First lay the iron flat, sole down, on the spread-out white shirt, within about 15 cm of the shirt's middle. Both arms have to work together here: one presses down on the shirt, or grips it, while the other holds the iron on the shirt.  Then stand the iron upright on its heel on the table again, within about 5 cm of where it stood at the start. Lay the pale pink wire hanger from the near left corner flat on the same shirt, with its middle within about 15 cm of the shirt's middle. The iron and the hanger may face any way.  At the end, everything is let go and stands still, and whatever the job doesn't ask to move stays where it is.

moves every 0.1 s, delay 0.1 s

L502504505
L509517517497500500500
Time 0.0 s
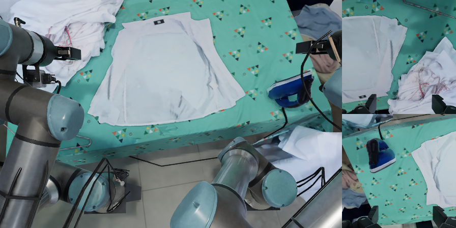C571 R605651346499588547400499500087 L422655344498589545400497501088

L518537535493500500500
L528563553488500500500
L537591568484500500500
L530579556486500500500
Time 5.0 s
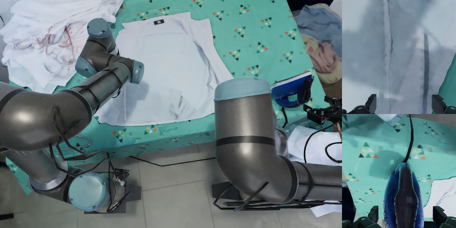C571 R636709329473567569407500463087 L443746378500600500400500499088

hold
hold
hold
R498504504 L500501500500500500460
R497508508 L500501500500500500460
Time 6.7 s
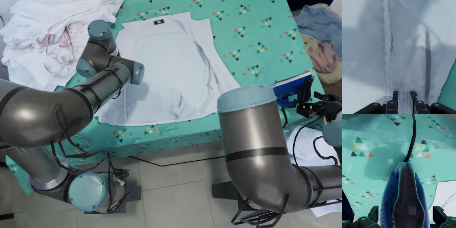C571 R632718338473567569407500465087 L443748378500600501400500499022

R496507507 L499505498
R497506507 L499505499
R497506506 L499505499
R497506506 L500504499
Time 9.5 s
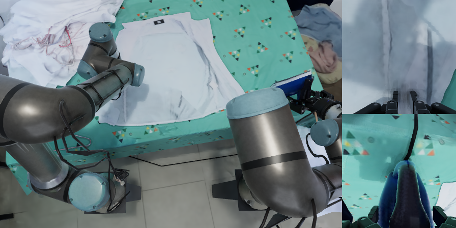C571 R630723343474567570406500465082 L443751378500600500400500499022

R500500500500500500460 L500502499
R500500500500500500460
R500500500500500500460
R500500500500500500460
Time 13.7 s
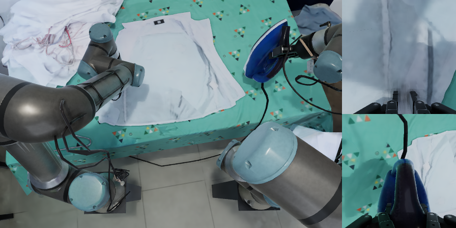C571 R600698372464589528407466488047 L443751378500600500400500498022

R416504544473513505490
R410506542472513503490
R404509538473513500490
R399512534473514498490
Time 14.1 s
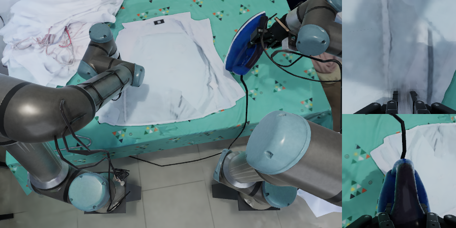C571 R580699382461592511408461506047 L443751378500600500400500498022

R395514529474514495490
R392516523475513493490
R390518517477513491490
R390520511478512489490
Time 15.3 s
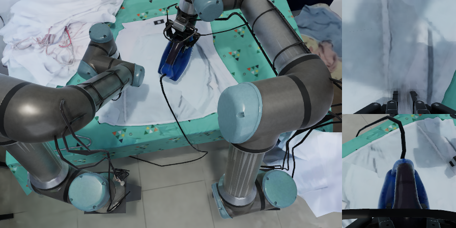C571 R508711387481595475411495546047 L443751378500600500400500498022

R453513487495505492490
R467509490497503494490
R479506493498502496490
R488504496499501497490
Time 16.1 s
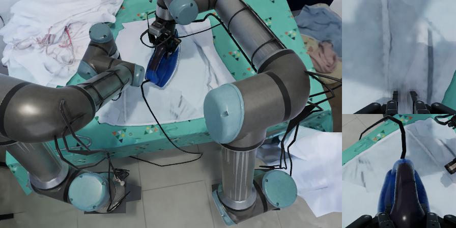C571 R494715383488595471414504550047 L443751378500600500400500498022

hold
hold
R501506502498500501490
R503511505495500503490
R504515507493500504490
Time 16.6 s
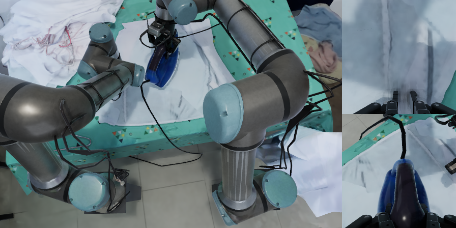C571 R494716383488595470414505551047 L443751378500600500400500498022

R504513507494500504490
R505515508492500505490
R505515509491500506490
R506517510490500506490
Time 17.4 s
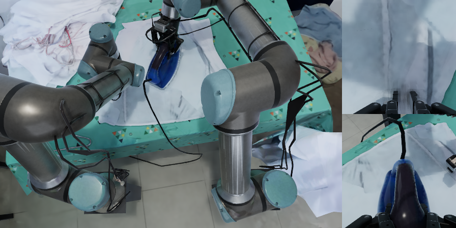C571 R496723387482589458413506550047 L443751378500600500400500498022

R506512510490500507490
R506512510489500507490
R506512509489501507490
R506512509489501507490
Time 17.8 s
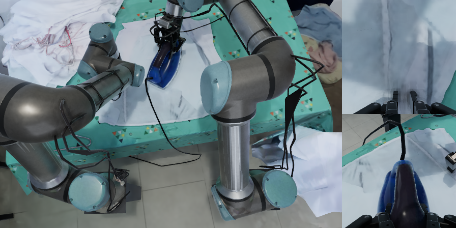C571 R497726389477583450413506549047 L443751378500600500400500498022

R506511509489501507490
R505509508491500506490
R505509507492500505490
R504508507492500505490
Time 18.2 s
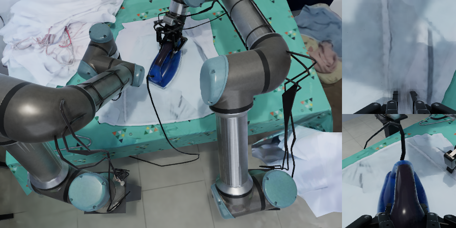C571 R498729391473577443413506549047 L443751378500600500400500498022

R504508506492500505490
R504507506492500505490
R504507505493500505490
R504507505493500505490
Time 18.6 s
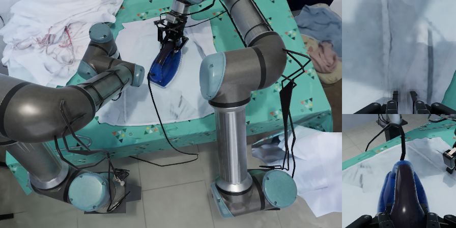C571 R499730393470572438413506549047 L443752378500600500400500498022

R503506505494500504490
R503505504495500504490
R503505504495500503490
R503505503495500503490
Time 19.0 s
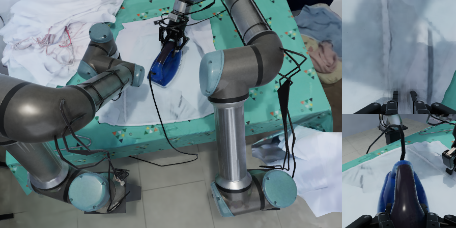C571 R499732394468568434413506548047 L443752378500600500400500498022

R502504503495500503490
R502504503495500503490
R502504503496500503490
R502504503496501503490
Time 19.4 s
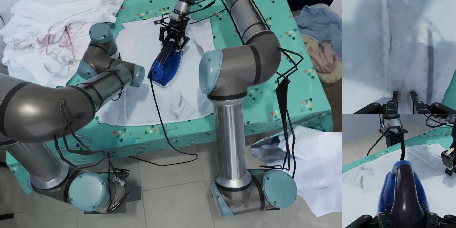C571 R500733394467565431412506548047 L443752378500600500400500498022

R502504502496501503490
R502504502496501503490
R502504502496500503490
R502504502496500503490
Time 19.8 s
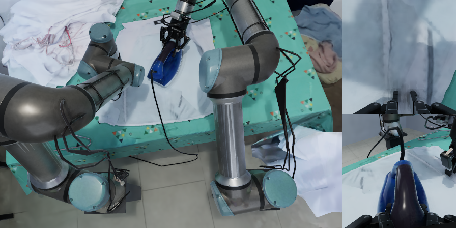C571 R500733395465562429412506548047 L443752378500600500400500498022

R502504502496500503490
R502504502496500503490
R502504502496500502490
R502504502497500502490
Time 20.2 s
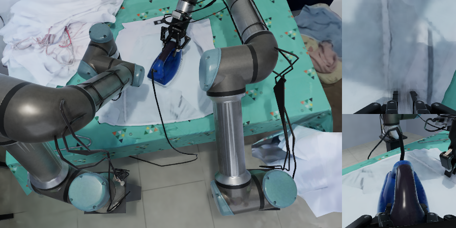C571 R500734395464559428412505548047 L443752378500600500400500498022

R501503501
R501503501
R501503500
R501502500
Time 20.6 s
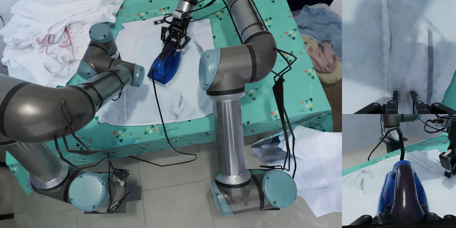C571 R501734396464557426412505548047 L443752378500600500400500498022

R501502500
R501502500
R501502500
R501502500
R501502500
R501502500
R501502500
R501502500
R501502500
R501502500
R501502500
R501502500
R501502500
R500500499502500499490
R500498497505501497490
R498494494510501494490
R496489491514500492490
R496487491514500492490
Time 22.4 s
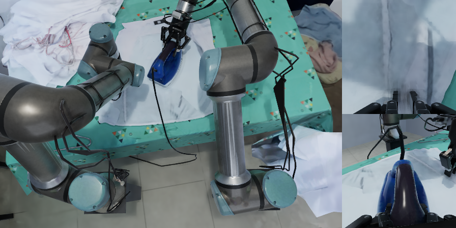C571 R500734395464560429412505548047 L443752378500600500400500498022

R494482488517500490490 L500489499
R493478486519500489490 L499478499
R493480487517500490490 L497473496
R494482488515500492490 L495471496
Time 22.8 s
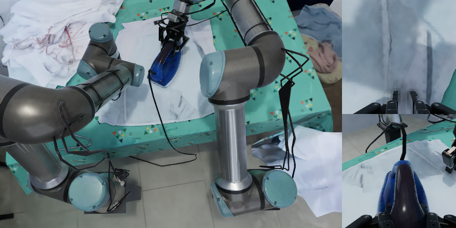C571 R499730393470572438413505549047 L442750378500600500400500498022

R495486491511500494490 L492473494
R496488492509500495490 L491475492
R497490493508501496490 L490476492
R497490493507501496490 L490477491
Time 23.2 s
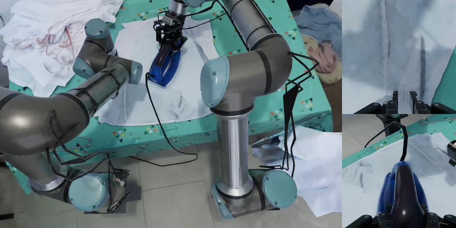C571 R498727391474580446413505549047 L441744376500600500400500499022

R497490493507500496490 L489478491
R498492495506500497490 L491482492
R498492495506500497490 L490482491
R498491494506500497490 L489483490
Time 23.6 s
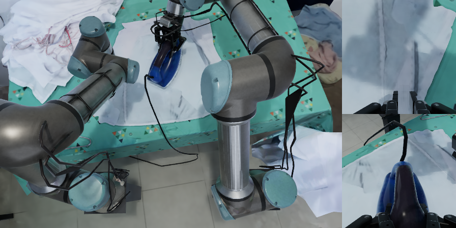C571 R497725389477584451413505550047 L439739374500600500400500499022

R497491494506500497490 L488482489
R497490493506500496490 L488481489
R497490493506500496490 L487481488
R497489493507500496490 L487481488
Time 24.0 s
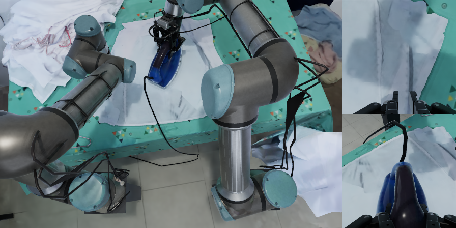C571 R496723388479587455413505550047 L436735372500600500400500499022

R497489493507500496490 L487481488
R497490494506500497490 L489484490
R494477490510500495490 L481472482
R492464486514500492490 L472460475
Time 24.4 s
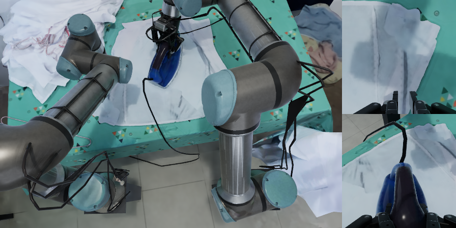C571 R496720386482590460414505550047 L433730369500600500400500499022

R491448484516500491490 L464448467
R491436483516500491490 L458440462
R493447487512500493490 L467451469
R496461491508500496490 L477465479
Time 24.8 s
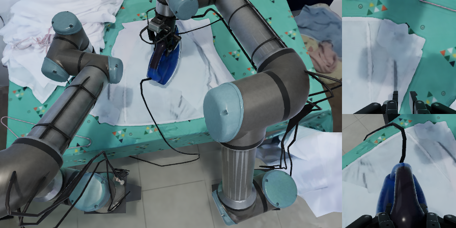C571 R494710383488595471414505551047 L426720362500600500400500499022

R498477494505500498490 L487479488
R499487497 L493489494
R500493499 L497494497
R500496499 L499496499
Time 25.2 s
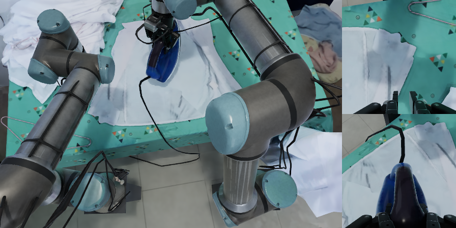C571 R493703381491597476414505551047 L422714358500600500400500499022

R500498499 L499497500
hold
hold
hold
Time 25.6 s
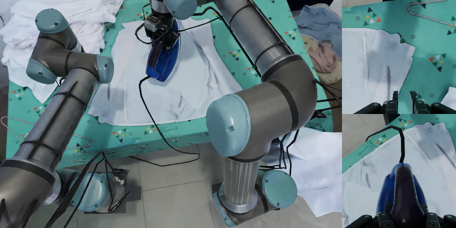C571 R493702381491597477414504551047 L421713358500600500400500499022

hold
R502501501
R508500503500500501490
R517499507501499502490
R529498511502498504490
R542496514503496506490
R555495516504495508490
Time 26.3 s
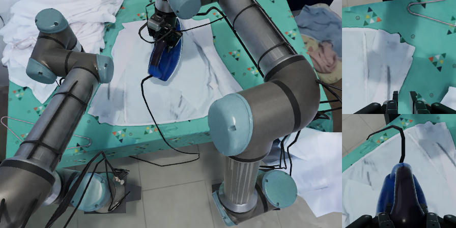C571 R496702382489597477414502550047 L421713358500600500400500499022

R567494517506494510490
R578494517508493511490
R587494516510492512490
R596494514512491513490
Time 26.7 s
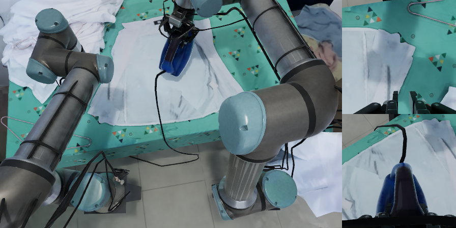C571 R511701387483597481411494546047 L421713358500600500400500499022

R603495510514490513490
R608495505516489512490
R612496499518489511490
R614498492520488510490
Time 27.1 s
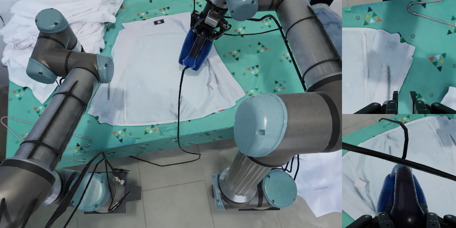C571 R535699390473596489410479537047 L421713358500600500400500499022

R615499486522488508490
R613501479524488506490
R611503473525488504490
R607505467526488502490
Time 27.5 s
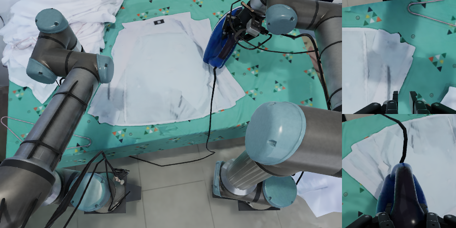C571 R563699388466594503409466524047 L421713358500600500400500499022

R601507463527488499490
R595508459527488496490
R589510456527489494490
R582511454526489491490
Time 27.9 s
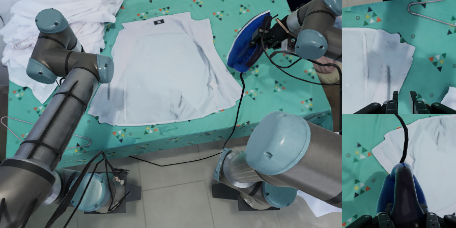C571 R588700381464591520408462506047 L421713358500600500400500499022

R575513453525490489490
R567514453524490487490
R560515455522491486490
R553515457521492485490
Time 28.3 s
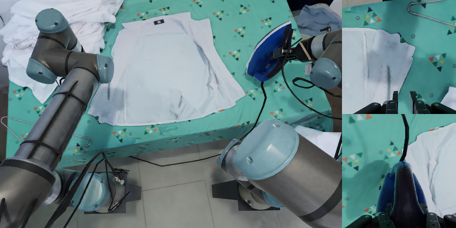C571 R607703370468588536405469491047 L421713358500600500400500499022

R546515460518493485490
R540514463516493485490
R534513467514494485490
R529512471512495486490
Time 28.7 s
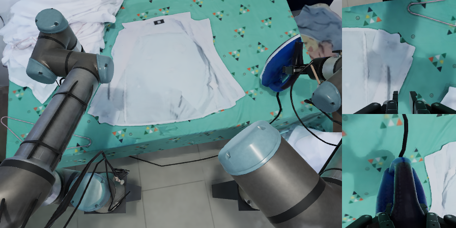C571 R619706361475584548403483481047 L421713358500600500400500499022

R523511476510496488490
R518509481507497490490
R513506487505498493490
R508504492503499495490
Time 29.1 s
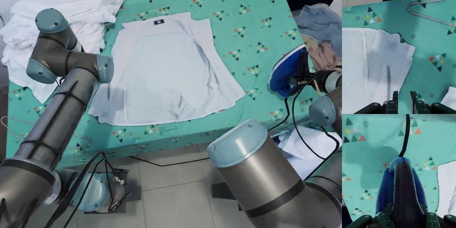C571 R625709354482582555403495476047 L421713358500600500400500499022

R505502495502499497490
R503501498
R502500499
hold
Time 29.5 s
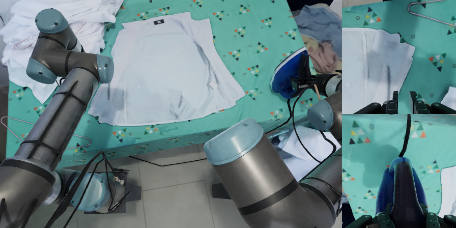C571 R626710353484581556403498475047 L421713358500600500400500499022

hold
hold
hold
hold
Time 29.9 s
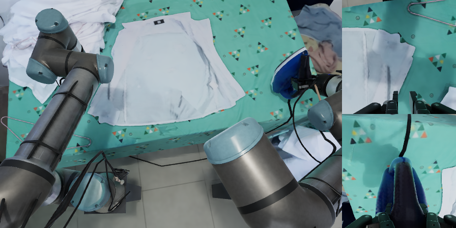C571 R627710353484581557403499475047 L421713358500600500400500499022

R500504498501500501490
R501507497502500501490
R501510495503500501490
R502512494504500502490
R502513493504500502490
R502513493504500502490
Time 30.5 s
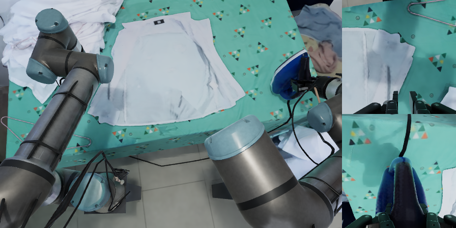C571 R627712352483579558403498475047 L421713358500600500400500499022

R502512492505500502490
R502512491507500502490
R502511491507500502490
R502510490508500502490
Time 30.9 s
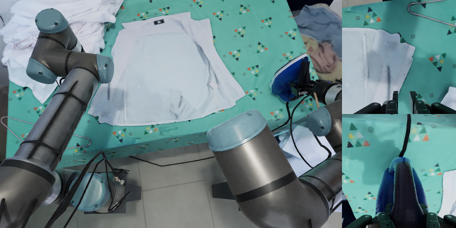C571 R628715350482577562403498475047 L421713358500600500400500499022

R502509490508500502490
R502508491508500502490
R502507492507501502490
R502507492506501502490
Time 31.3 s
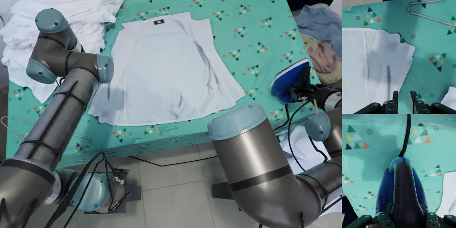C571 R628717348481572567403498475047 L421713358500600500400500499022

R501506493506500502490
R501506493505500502490
R501505494505500502490
R501505495505500502490
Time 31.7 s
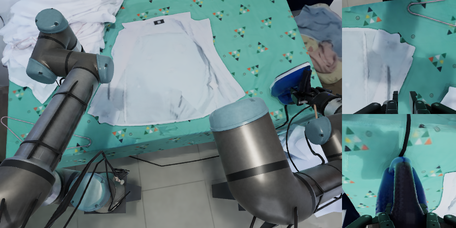C571 R629718346480568570403497475047 L421713358500600500400500499022

R501504495504500501490
R500503496503500501490
R500503496503500501490
R500503497503500501490
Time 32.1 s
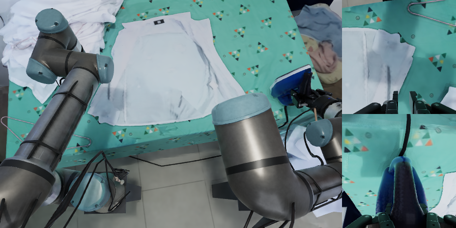C571 R629719345479566572403497475047 L421713358500600500400500499022

R500503497503500501490
R500503497503500501490
R500503497
R500503497503500501490
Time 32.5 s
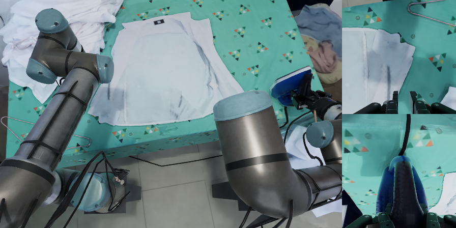C571 R630720344479564574403497475047 L421713358500600500400500499022

R500503497
R500504497502500501490
R500504497502500502490
R499504497502500502490
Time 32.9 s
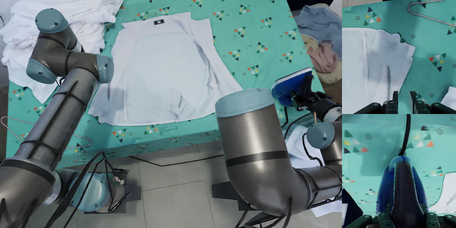C571 R630720344479562576403498475047 L421713358500600500400500499022

R499504497503500502490
R499503497
R499503498
R499502498
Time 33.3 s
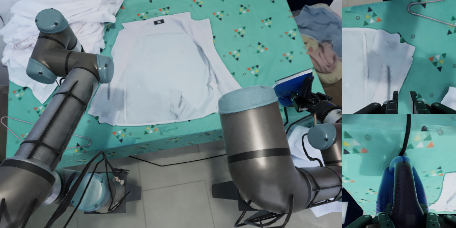C571 R630721343478560577403497475047 L421713358500600500400500499022

R498502499
R498501499
R498501500
R498501500
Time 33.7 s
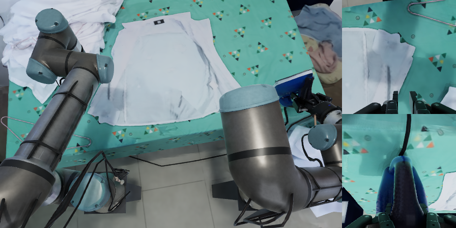C571 R630721343478559577403497475047 L421713358500600500400500499022

hold
hold
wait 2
R500500500499500500540
R501500500500500500540
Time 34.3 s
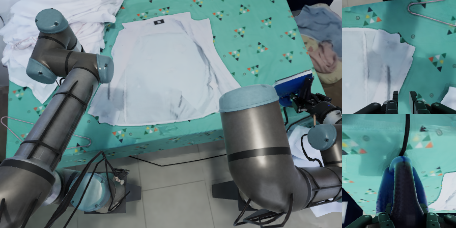C571 R630721343477559577403496474047 L421713358500600500400500499022

R501500500500500499540
R501499500500500499540
R501499500500500499540
R501499500500500500522
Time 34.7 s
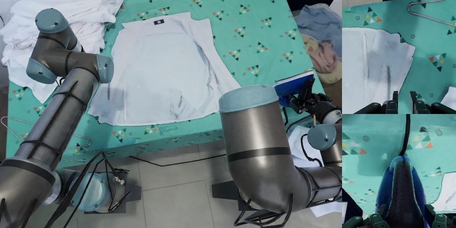C571 R630721343477560577403496474073 L421713358500600500400500499022

R502494493500500500507
R504489487
R507480474
R510472464
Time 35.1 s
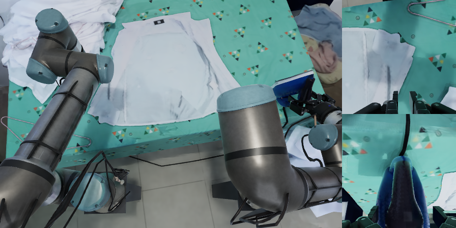C571 R630720341477560577403497474087 L421713358500600500400500499022

R511464457
R512458453
R510451456
R509446459
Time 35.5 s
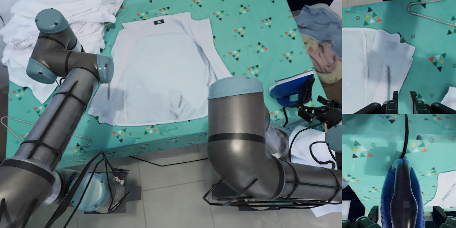C571 R633713332478560577403497475087 L421713358500600500400500499022

R508442463
R508440465
R506453475
R503468483
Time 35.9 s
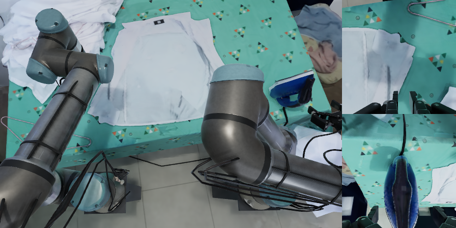C571 R636700323478560577403497475087 L421713358500600500400500499022

R501481491
R501490495
R500495498
R500497499
